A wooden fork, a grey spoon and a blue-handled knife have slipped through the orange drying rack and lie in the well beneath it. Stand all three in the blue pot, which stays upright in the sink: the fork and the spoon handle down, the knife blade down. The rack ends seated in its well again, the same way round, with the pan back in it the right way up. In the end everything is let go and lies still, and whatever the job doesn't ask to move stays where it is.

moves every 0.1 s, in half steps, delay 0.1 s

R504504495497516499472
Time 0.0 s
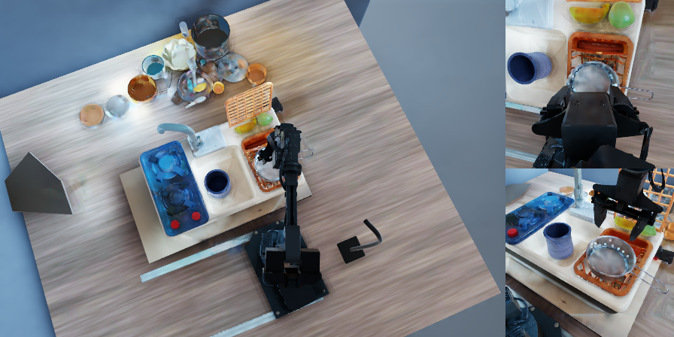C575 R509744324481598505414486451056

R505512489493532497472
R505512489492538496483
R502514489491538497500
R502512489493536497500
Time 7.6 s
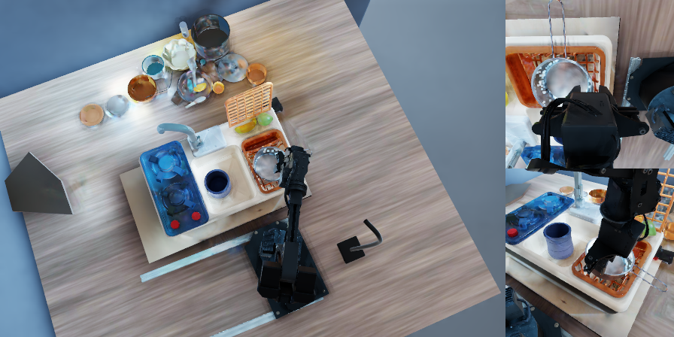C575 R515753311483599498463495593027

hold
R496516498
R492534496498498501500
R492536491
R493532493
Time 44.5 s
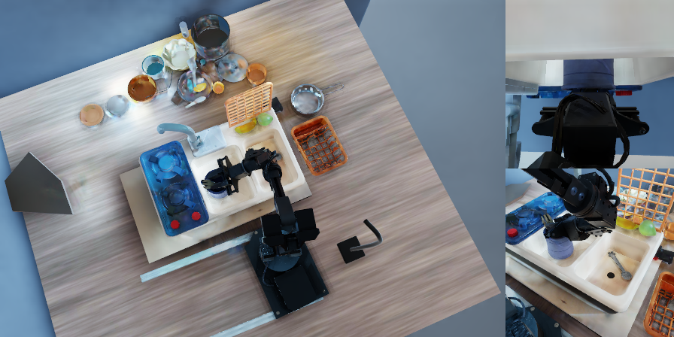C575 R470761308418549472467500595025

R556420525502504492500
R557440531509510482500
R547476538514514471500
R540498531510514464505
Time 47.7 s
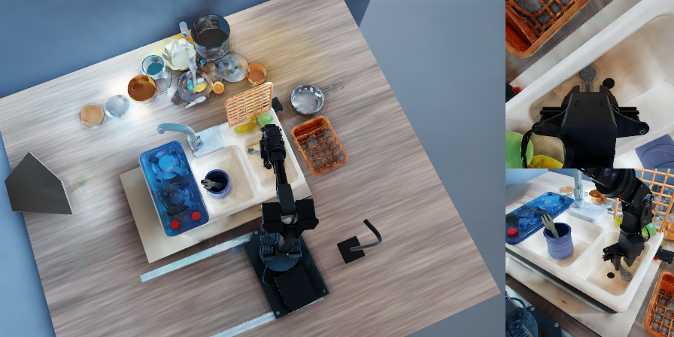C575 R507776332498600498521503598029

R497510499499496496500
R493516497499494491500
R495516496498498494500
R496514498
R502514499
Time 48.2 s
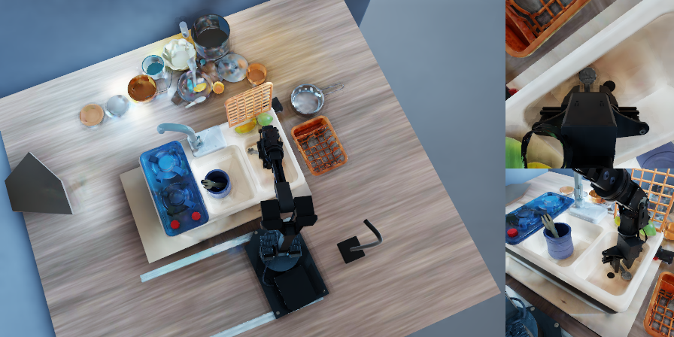C575 R507778331502600497519502598029

R504514499
R502508499500500500471
R500502500500498500471
R502502499499498498484
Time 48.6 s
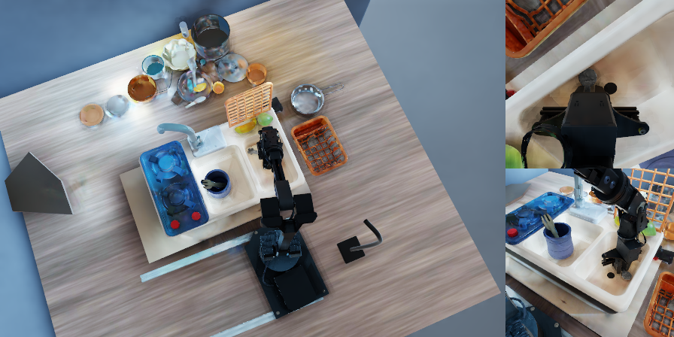C575 R507780332502600498519502598008

R500502500499500498493
R500502500500500500493
R502502499500498500493
R501486504
R499470513
R497436509
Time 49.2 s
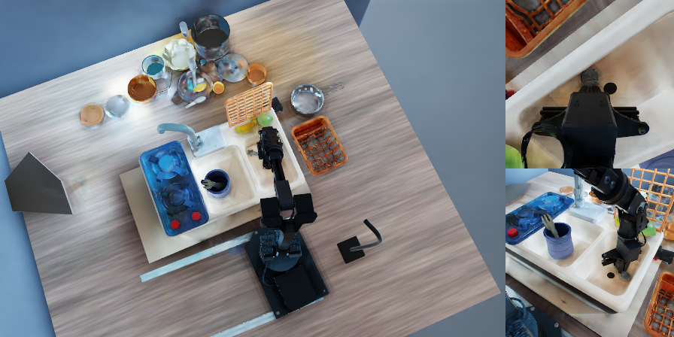C575 R507779330502600495519505598008

R494406506
R496390508
R496390505
R496432505504452502493
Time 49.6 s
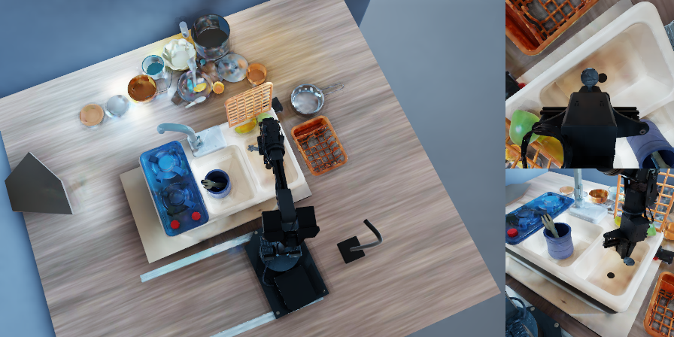C575 R508761331503600493520506598008

R496474505503404505493
R497492499501394504493
R497494499499394503493
R497494499499394503493
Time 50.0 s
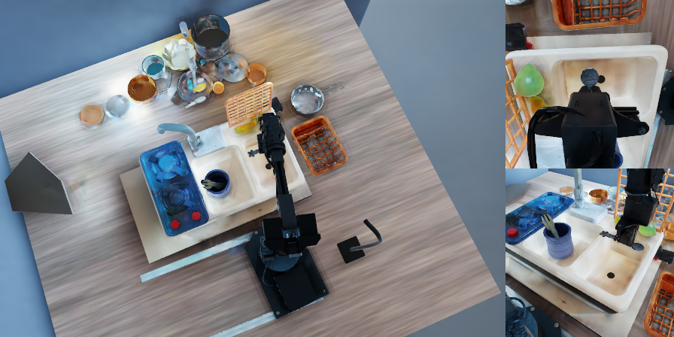C575 R508758332503600497446505584008

R496494501501394504493
R497494502501394504493
R497494499499392503493
R497494499501392504493
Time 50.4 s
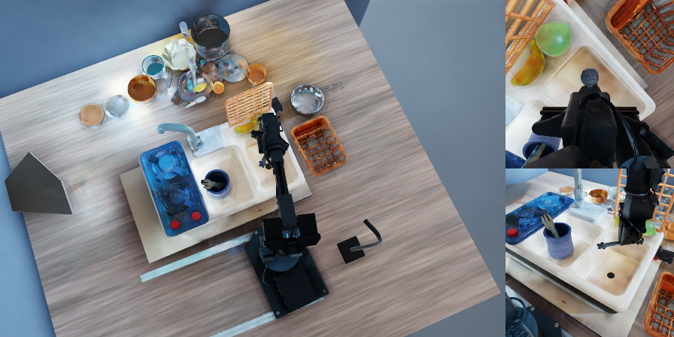C575 R508758332503600498401503516008

R497494499499394506493
R496494501498394504493
R497494499498394504493
R497494499499394506493
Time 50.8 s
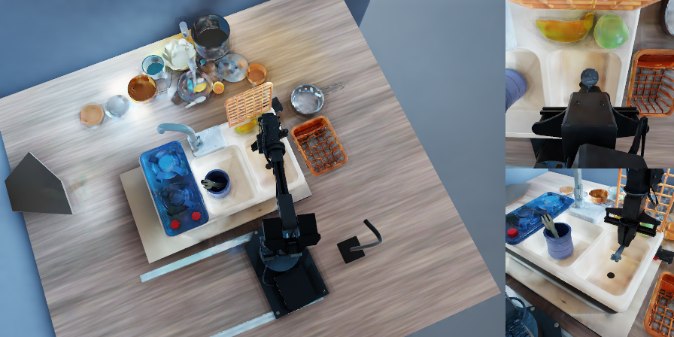C575 R507758333502600498422500438008

R496494501501394504493
R488494493507438510493
R479494487511480517493
R477490487517490518493
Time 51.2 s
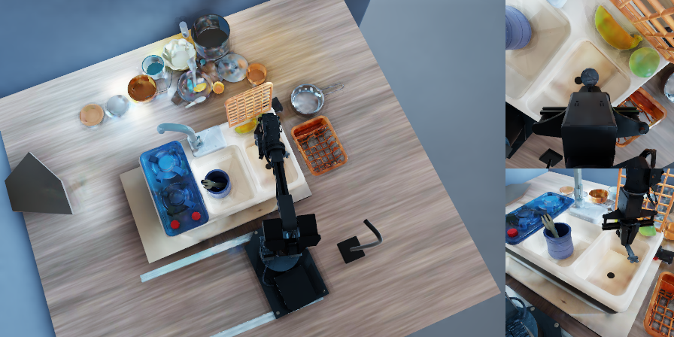C575 R505757332496600501461500408008

R477494484517490518493
R468490478514484524493
R462484475513480530493
R462480475511480531493
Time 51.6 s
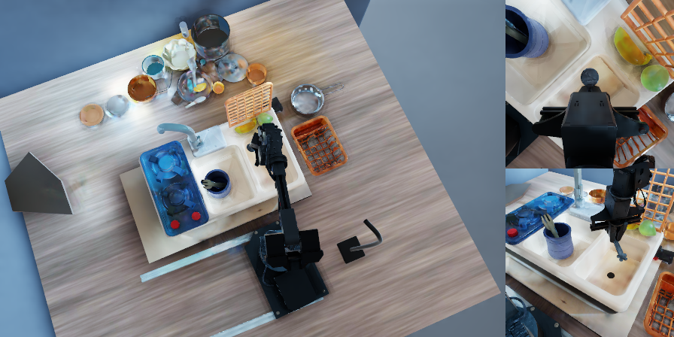C575 R499756328479597509472502404008

R463482477510480532493
R462482475510480532493
R461482473510480532493
R458480473507480532493
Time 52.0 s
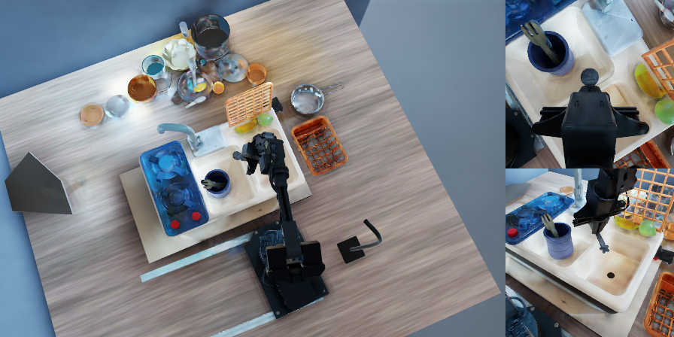C575 R489754322456589508488503401008

R457480471504480531493
R456480470502478532493
R453482466501478533493
R456484470501478533493
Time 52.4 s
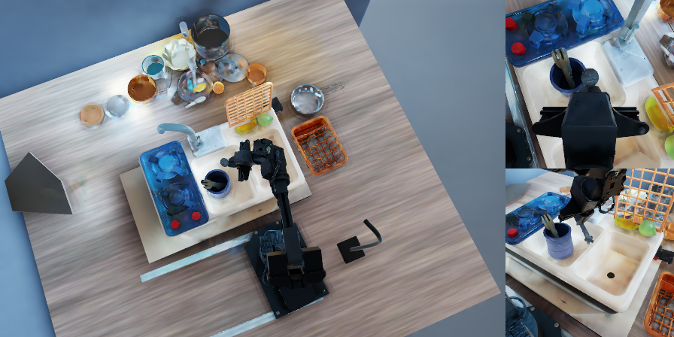C575 R481750318436576503500504400008

R458488470498478533493
R461488471496480529493
R469486475497482524493
R474490479496484519493
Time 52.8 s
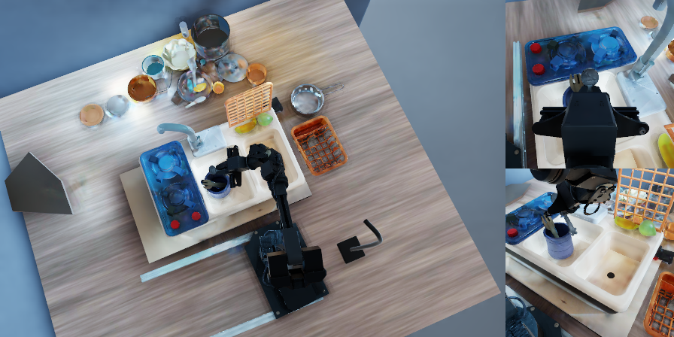C575 R474748312422562493513506401008

R484492487496492512493
R486494490498492511493
R485492488499492513493
R484494487496492512493
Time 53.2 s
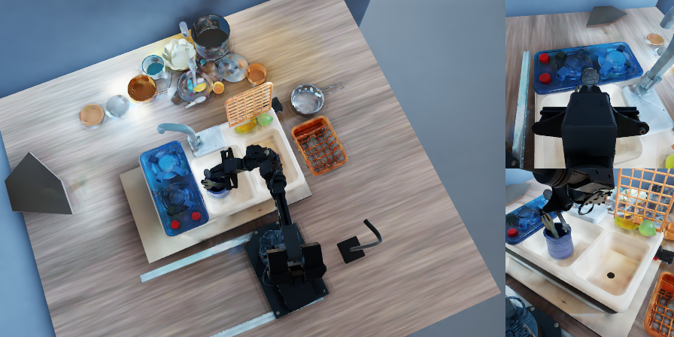C575 R471747311418556488518506402008

R485492488496490512493
R485492488498490511493
R485492488498492511493
R489492491498494508493
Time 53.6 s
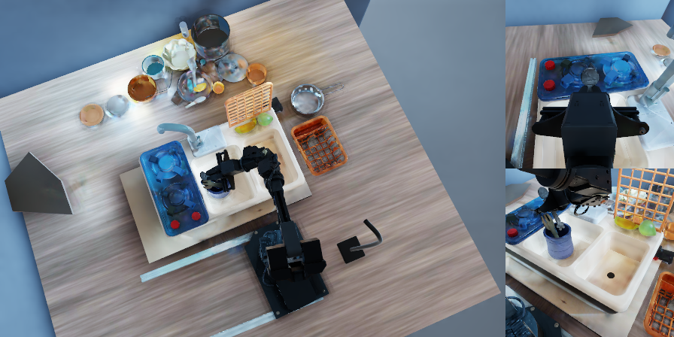C575 R468746309415550483523505403008

R496496493499496506493
R498496497
R498496497
R498496497
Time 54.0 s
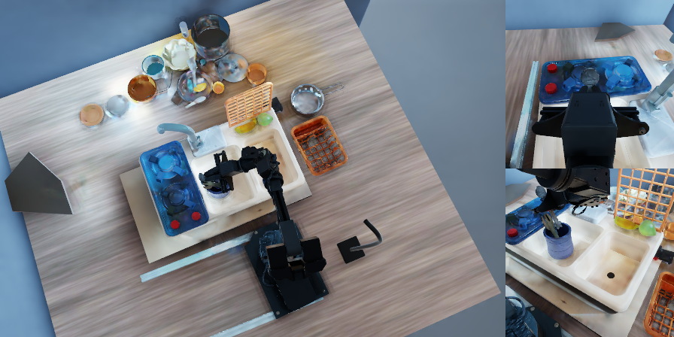C575 R468746308415549481524505403008

R499494498
R499496498
hold
hold
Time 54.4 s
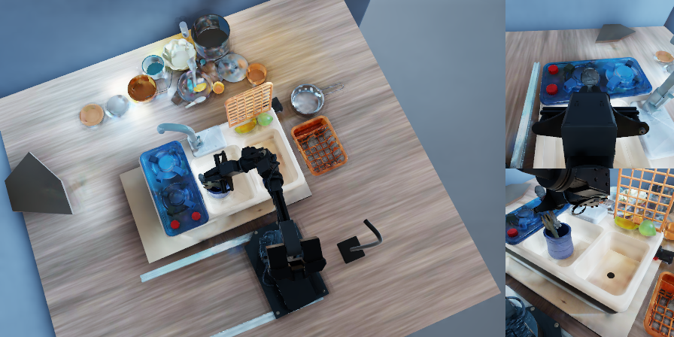C575 R468745308414548481525505403008

R507522503495496496493
R516544506493494493493
R516552509493496493493
R511550505495498496493
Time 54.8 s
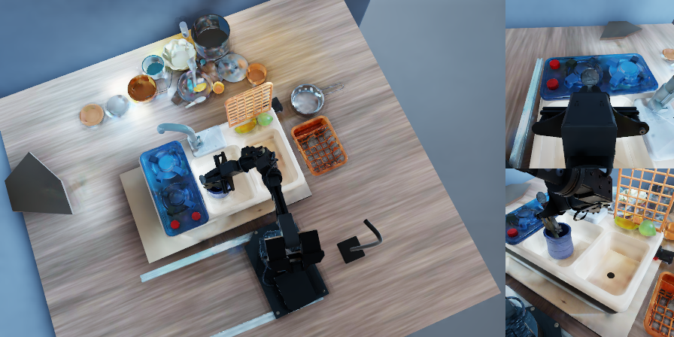C575 R468751308416548475530502405008

R511548505
R511548505
R509528506499502498514
R503510505499504498511
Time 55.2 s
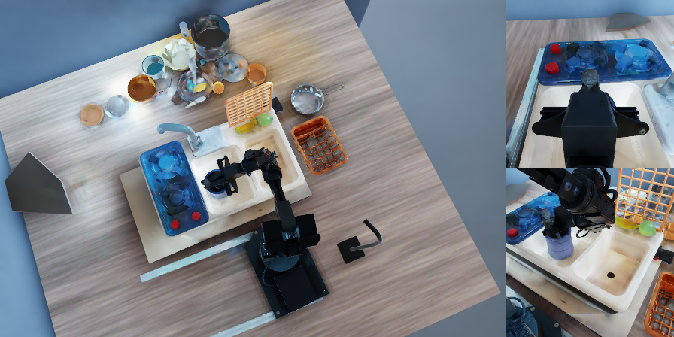C575 R470759308417548472532500405009

R503502505502504499508
R502502503
R502502503
R502502506
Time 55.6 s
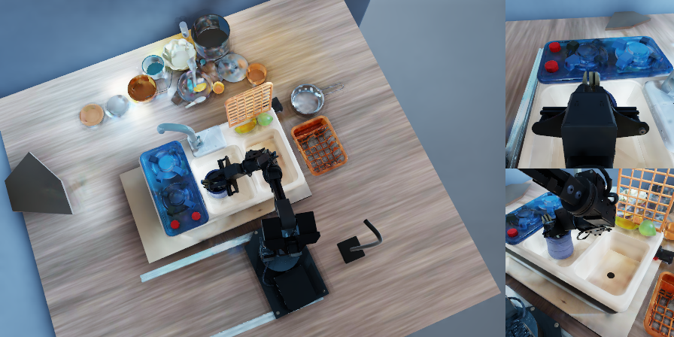C575 R470759308417548473531500405017

R527462515502502496500
R553420525503500493500
R564436534508498483500
R564470541514498471500
